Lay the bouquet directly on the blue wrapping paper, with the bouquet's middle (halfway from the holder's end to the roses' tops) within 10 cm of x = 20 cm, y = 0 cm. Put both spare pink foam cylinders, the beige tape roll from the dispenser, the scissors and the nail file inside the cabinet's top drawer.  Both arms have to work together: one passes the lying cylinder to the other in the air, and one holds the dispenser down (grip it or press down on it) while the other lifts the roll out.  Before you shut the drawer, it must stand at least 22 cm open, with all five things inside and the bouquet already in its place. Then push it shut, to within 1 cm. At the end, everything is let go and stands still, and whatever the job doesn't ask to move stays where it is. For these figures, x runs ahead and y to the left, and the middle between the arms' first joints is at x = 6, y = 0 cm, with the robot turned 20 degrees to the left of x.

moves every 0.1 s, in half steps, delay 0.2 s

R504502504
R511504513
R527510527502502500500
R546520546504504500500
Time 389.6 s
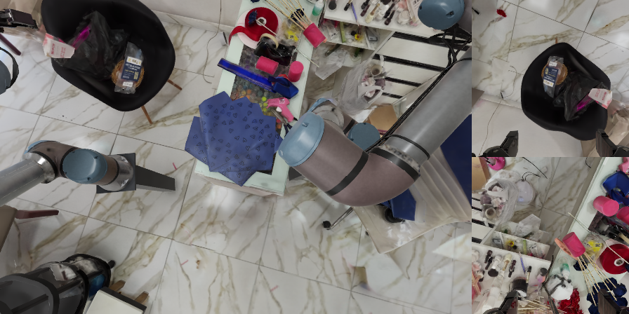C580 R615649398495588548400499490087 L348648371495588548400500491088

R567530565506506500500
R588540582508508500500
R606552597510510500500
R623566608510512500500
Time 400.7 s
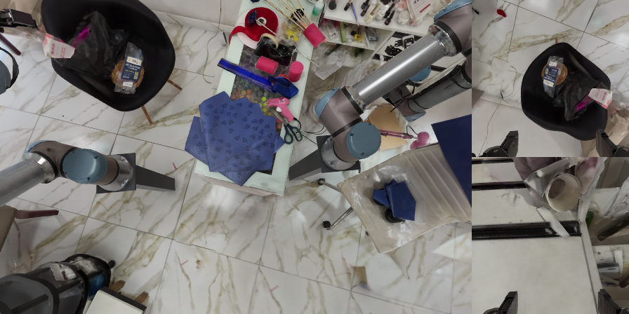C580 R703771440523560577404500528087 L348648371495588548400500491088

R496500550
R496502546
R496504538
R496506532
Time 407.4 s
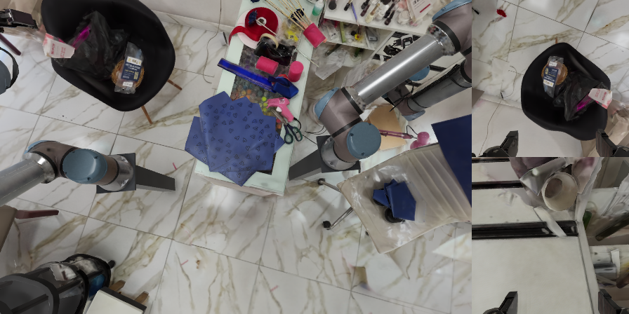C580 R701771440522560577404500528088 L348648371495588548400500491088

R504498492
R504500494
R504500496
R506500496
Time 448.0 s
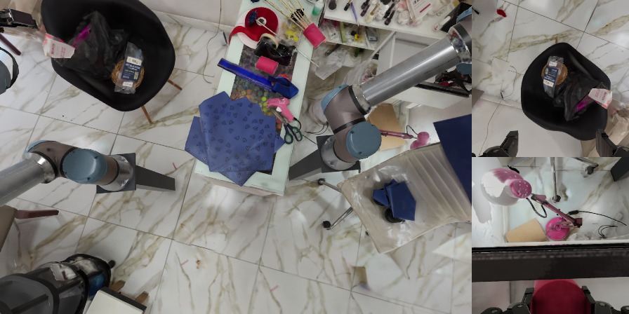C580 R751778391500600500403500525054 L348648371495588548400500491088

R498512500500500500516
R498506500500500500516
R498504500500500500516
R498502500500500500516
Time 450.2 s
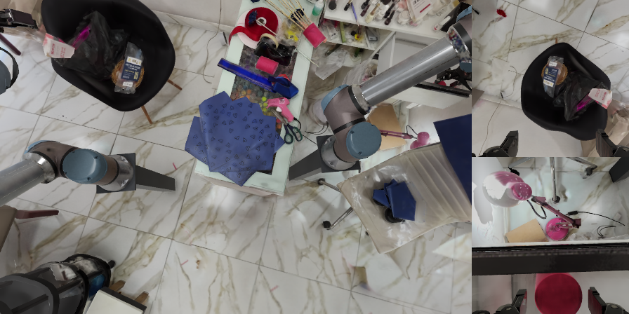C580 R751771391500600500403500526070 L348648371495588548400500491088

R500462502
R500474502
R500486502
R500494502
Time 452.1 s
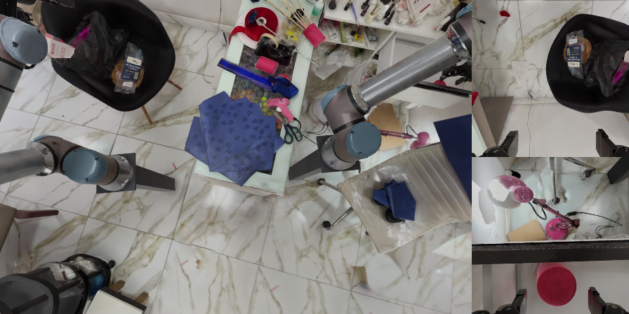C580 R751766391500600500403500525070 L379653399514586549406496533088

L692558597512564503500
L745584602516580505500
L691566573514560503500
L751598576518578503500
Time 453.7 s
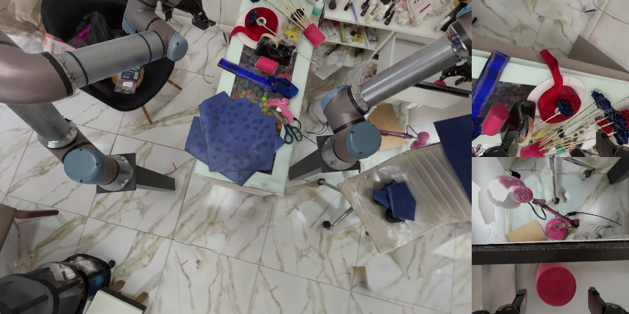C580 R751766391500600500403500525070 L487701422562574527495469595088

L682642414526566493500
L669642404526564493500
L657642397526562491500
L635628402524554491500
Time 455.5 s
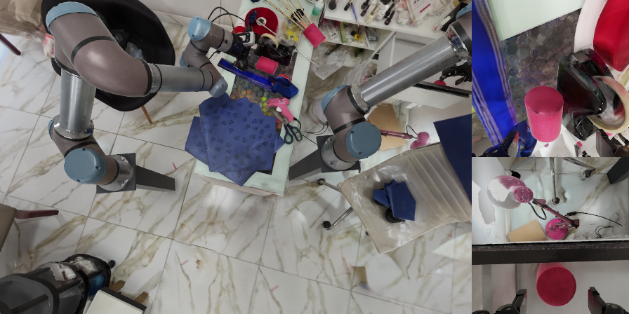C580 R751766391500600500403500525070 L524732401575566507537450578088

L506516502467488514480
L508520504461484516490
L512528503467486514490
L516534503478490509500
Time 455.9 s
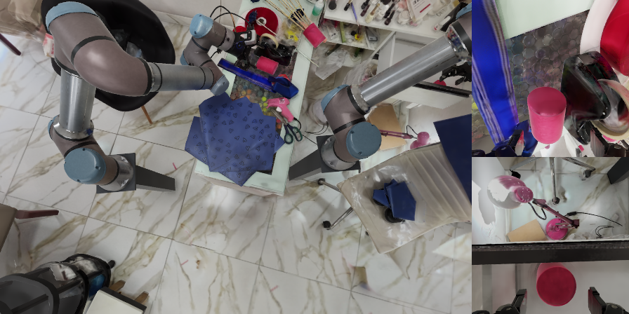C580 R751766391500600500403500525070 L525734401571570503535461585067

L518540503486494505500
L520542501494498504500
L522544501
L522544499
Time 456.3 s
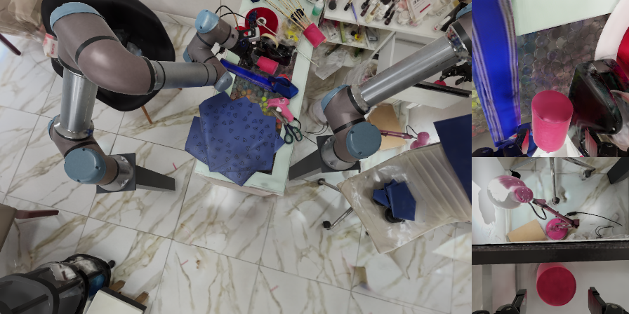C580 R751766391500600500403500525070 L527738401569573500534469589068

L518538501
L516532501
L514530501
L510520500500500500460
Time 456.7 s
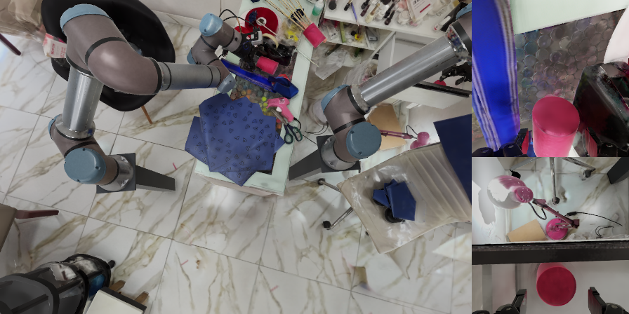C580 R751766391500600500403500525070 L530743401568573499534469589068

L508514500500500500460
L504508500500500500460
L502504500
L502502500500500500460
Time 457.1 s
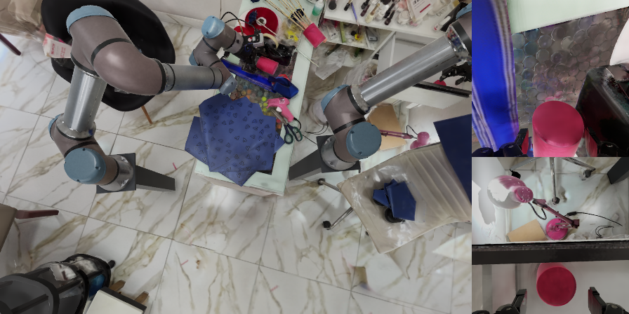C580 R751766391500600500403500525070 L530745401568573499534469589057

L502502500498500500460
L500500500498500500460
L500500500500500500460
hold
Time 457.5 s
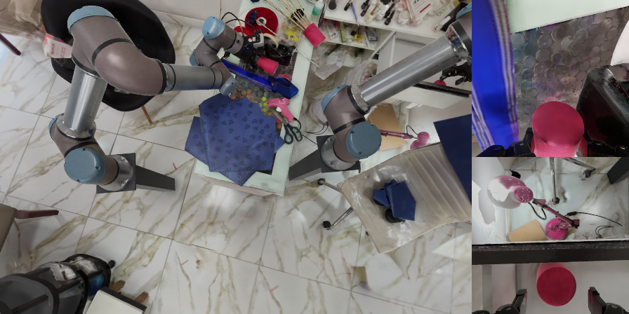C580 R751766391500600500403500525070 L531745401568573499534469589052

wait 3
L498488500
L498476500
L498462500
L498452500
L498448500
L498448500
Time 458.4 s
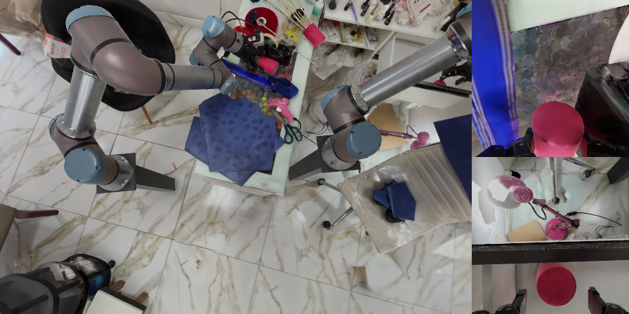C580 R751766391500600500403500525070 L530742401568573499534469589052

L498446500
L498454500
L498454500
L496454502
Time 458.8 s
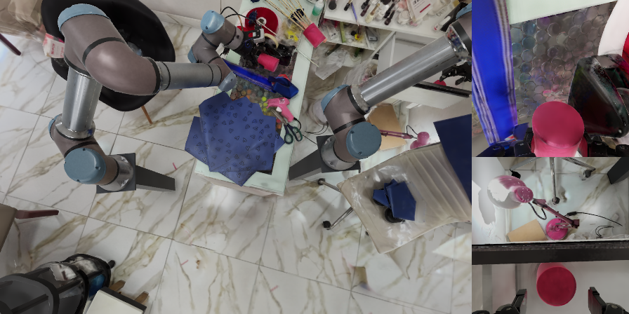C580 R751766391500600500403500525070 L530737401568573499534469589052

L494450502
L494448502
L494446500
L494446500
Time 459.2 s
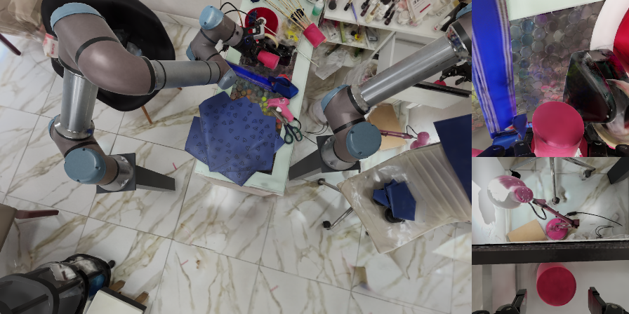C580 R751766391500600500403500525070 L530732401568573499534469589052

L494446500
L494452500
L496464500
L498476500
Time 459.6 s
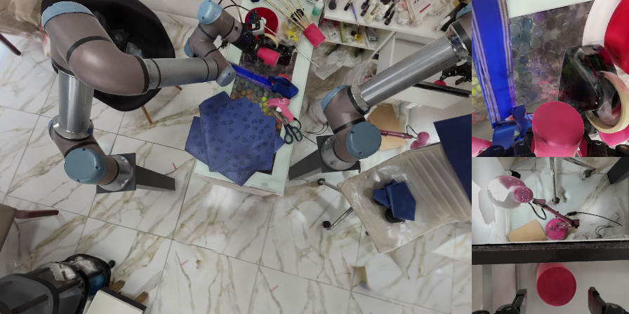C580 R751766391500600500403500525070 L529726401568573499534469589052

L500484500
L500488500
L500492500
L502492502
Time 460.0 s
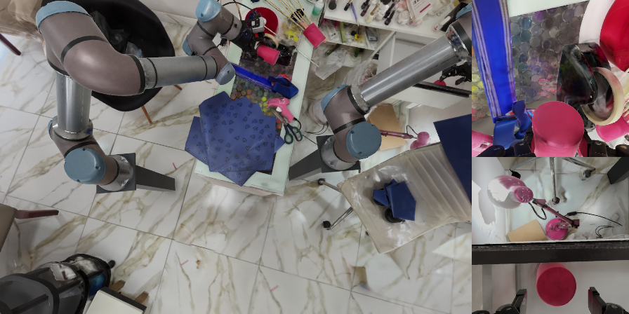C580 R751766391500600500403500525070 L528724401568573499534469589052

L502494502
L502496502
hold
hold
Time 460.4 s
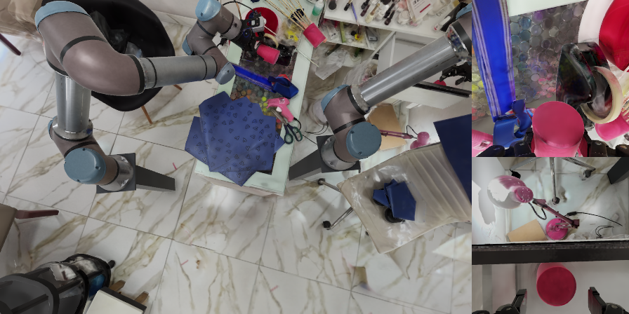C580 R751766391500600500403500525070 L528724401568573499534469589052

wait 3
L500500498500498498490
L504500498500494496490
L508496498502488492490
L514494499505480488490
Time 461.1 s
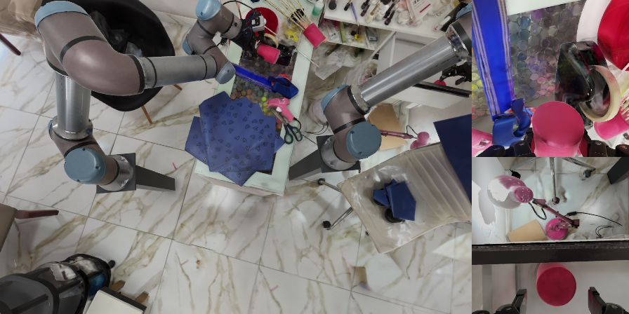C580 R751766391500600500403500525070 L529723401569573500534469589052

L520488497507472482490
L522480495507464476490
L522470491505458470490
L521458487504454462490
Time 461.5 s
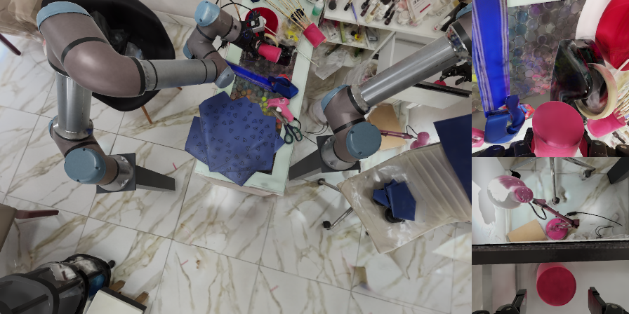C580 R751766391500600500403500525070 L531722401572569508524465591052

L515446483502452456490
L505434476500450448490
L495424472497450444490
L486418467493452440490
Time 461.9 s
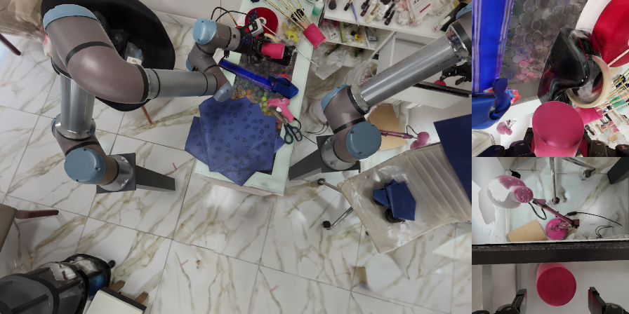C580 R751766391500600500403500525070 L533717400579556524500462592052

L474414465489456437490
L466416464487460437490
L462420464487466439490
L459430468487472445490
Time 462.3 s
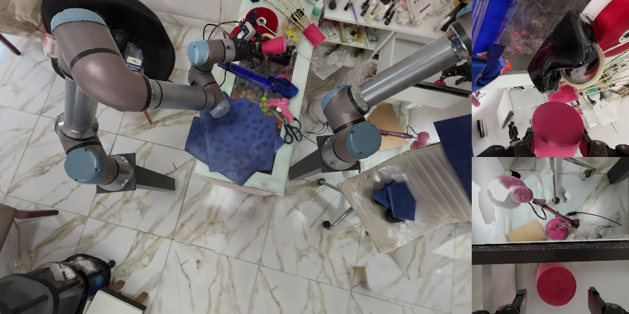C580 R751766391500600500403500525070 L531706396585534540469469590052

L463442472488478455490
L469458479492486468490
L479476485495490480490
L488486491497494488490
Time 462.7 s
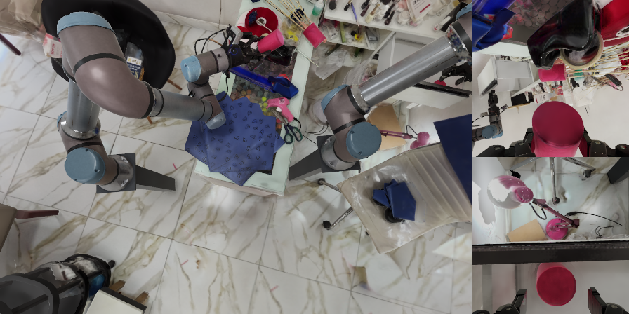C580 R751766391500600500403500525070 L526698392586519548455481587052

L494494496498498494490
L498498498
hold
hold
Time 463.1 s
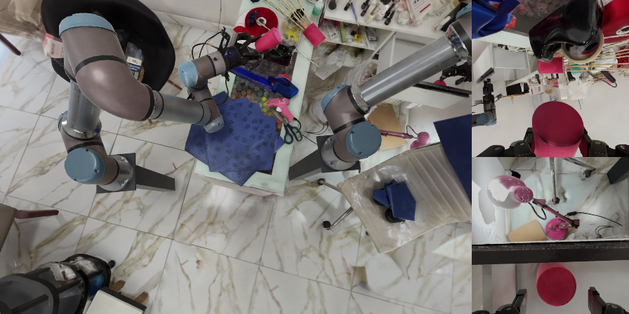C580 R751766391500600500403500525070 L525697392586516549453484587052

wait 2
R487494511
R450478548504498506500
R389454601507496512500
R308424663511494523500
R327432642511496521500
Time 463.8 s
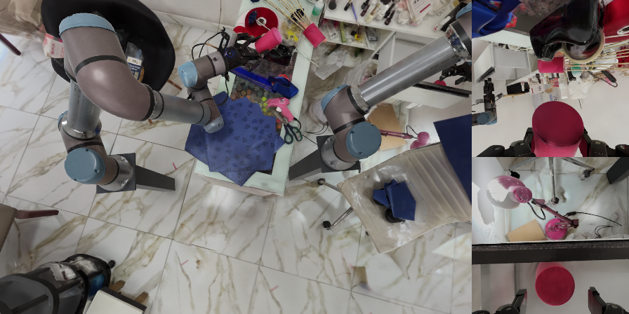C580 R746763396497600502403497525070 L525697392586516549454484587052

R258408673511494529500
R310428629509496522500
R226400653509496530500
R282422614507496524500
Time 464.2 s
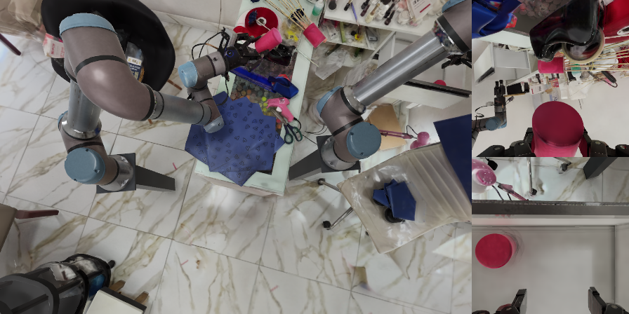C580 R725755413488599506404487523070 L525697392586516549454484587052

R187390631504496534500
R251414596503496528500
R309434569501496520500
R224408569499496530500
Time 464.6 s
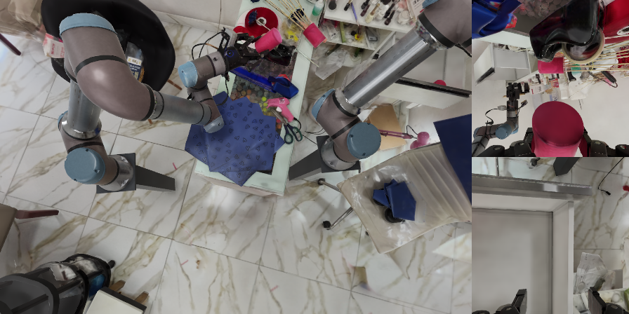C580 R691743430475597508406474521070 L525697392586516549454484587052

R281428550499496524500
R161386546492496538500
R226408529493496530500
R289430518495498522500
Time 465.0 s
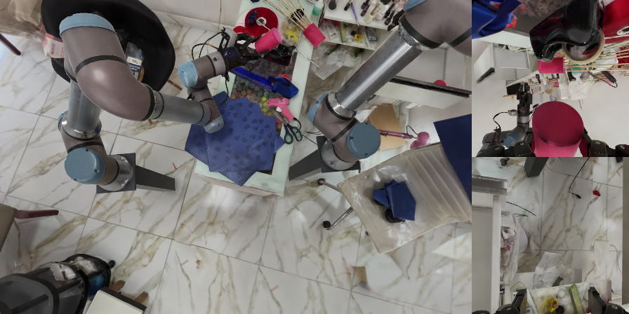C580 R666734436466594507408465520070 L525697392586516549454484587052

R214402495489496531500
R274424491491498524500
R170386458482496535500
R238408460485496527500
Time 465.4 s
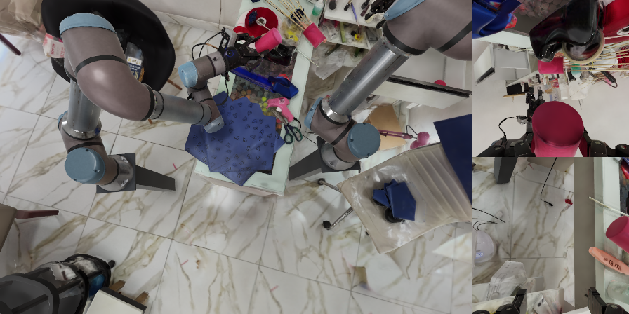C580 R634723438455589504413455520070 L525697392586516549454484587052

R301430465487498521500
R245408428479496527500
R303430439483498521500
R227400393475496529500
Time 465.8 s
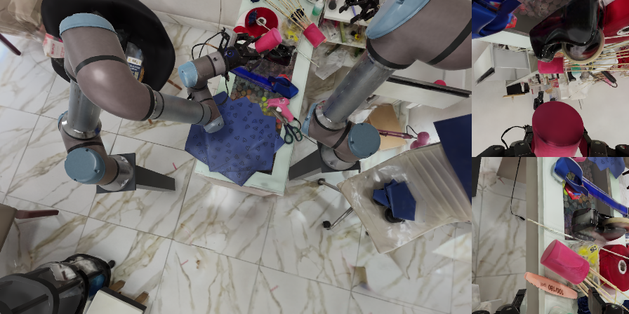C580 R604713434445583498418447523070 L525697392586516549454484587052

R286420410479496521500
R244402370471496525500
R309426395477496519500
R286414366471496521500
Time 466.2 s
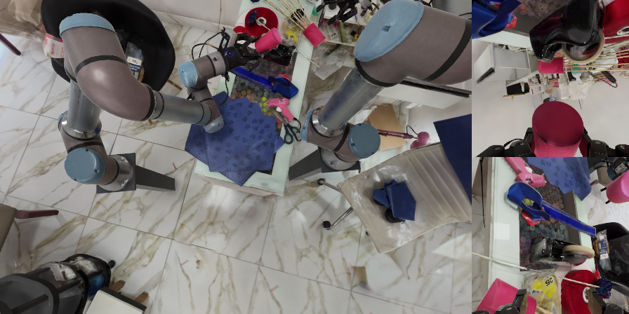C580 R572701421436576488425440528070 L525697392586516549454484587052

R291412350469496521500
R336430376475496517500
R354436379475496513500
R392452405482496509500
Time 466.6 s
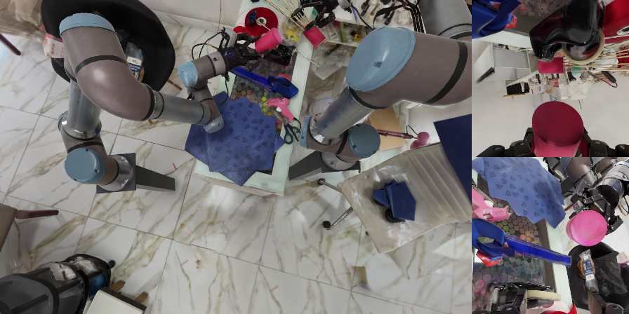C580 R550692407431569480429438533070 L525697392586516549454484587052

R427466432486498507500
R454480456492498504500
R475488475
R487494485
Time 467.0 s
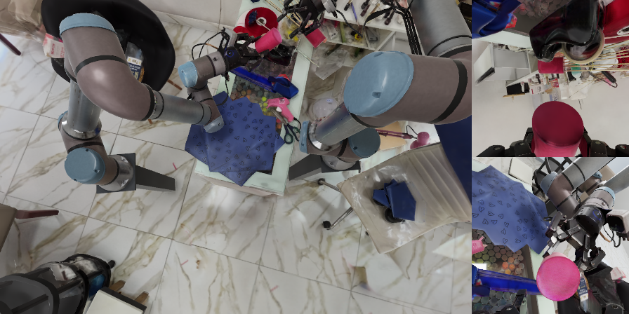C580 R538686397428565474431438537070 L525697392586516549454484587052

R492498492
R494500496
R496500496
hold
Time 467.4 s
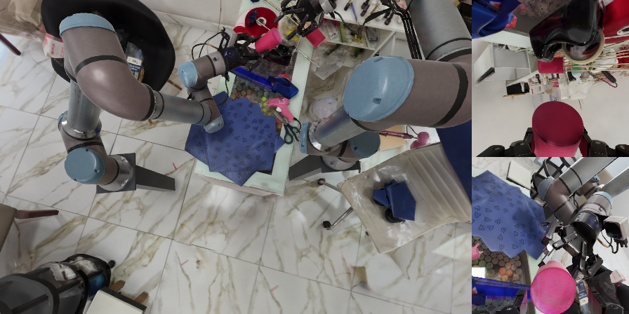C580 R537686396428564474431438537070 L525697392586516549454484587052

hold
hold
hold
hold
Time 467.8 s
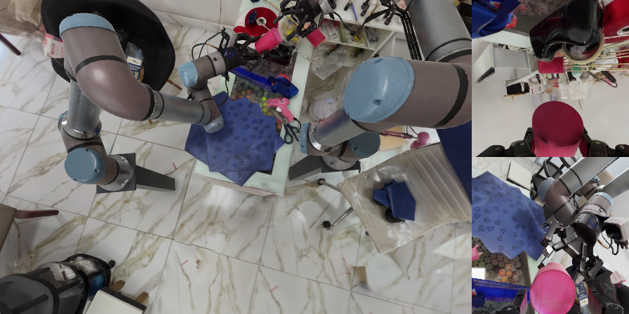C580 R536686395428564473431438537070 L525697392586516549454484587052

R494508500500500500510
R486518497500500500510
R478526493500500500510
R472532491500500500510
R470536491
R472534491
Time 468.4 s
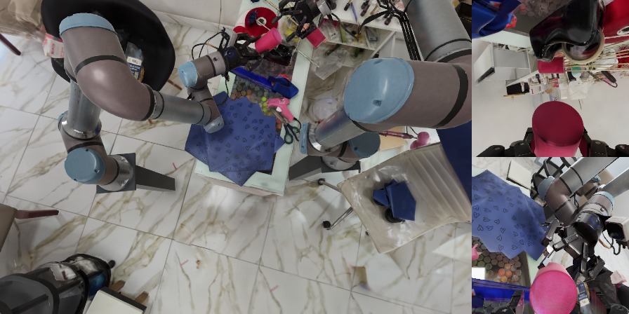C580 R535688395428564474431438537080 L525697392586516549454484587052

R474530491
R478526493
R484520495498500500460
R490514498498500500460
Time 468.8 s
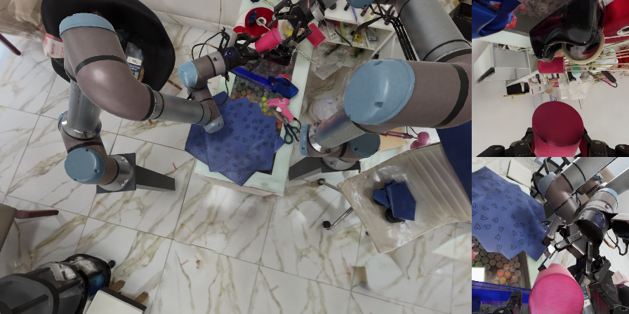C580 R531692394428564474431438537080 L525697392586516549454484587052

R494508498498500500460
R496504500
R498502500500500500460
R498502500500500502460
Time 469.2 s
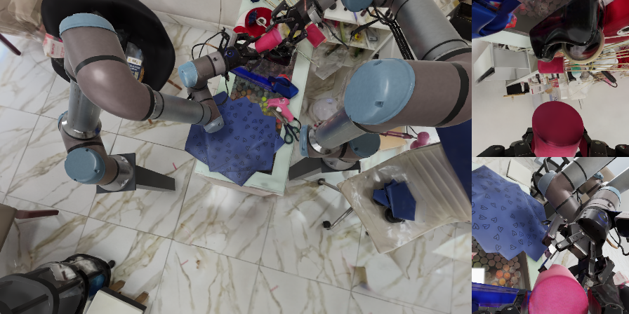C580 R530693393428565473431438537057 L525697392586516549453484587052

R498500500500500502460
R498500498500500502460
hold
hold
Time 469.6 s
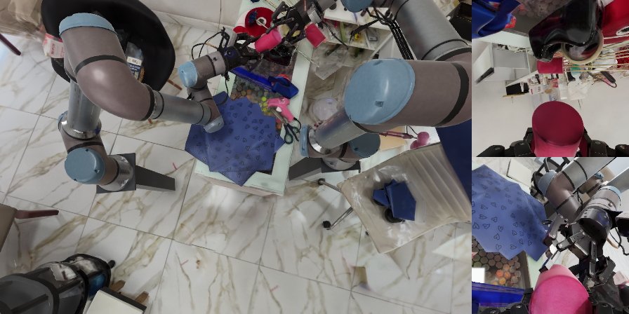C580 R530693393428564474431438537056 L525697392586516549453484587052

hold
hold
L502498498500500500529
L500498498500500500529
L500498498500500500529
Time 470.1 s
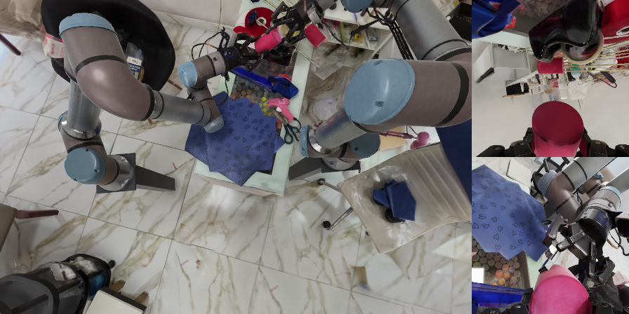C580 R530693393428564474431438537056 L525697392586516549453484587052

L500498498500500500529
L500498498500500500527
L500502498500500500511
hold
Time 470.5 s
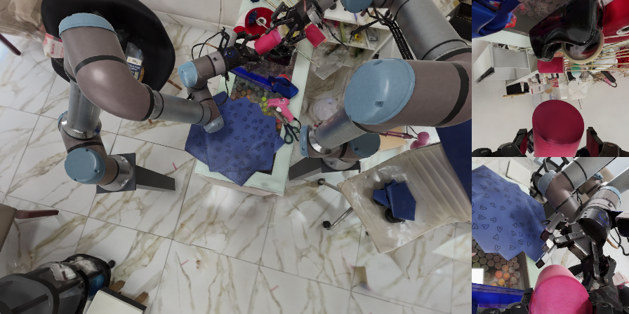C580 R530693393428564473431438537056 L525697392586516549453484587081

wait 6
R508492504
R514482507
R520476509
R524472511
R524472509
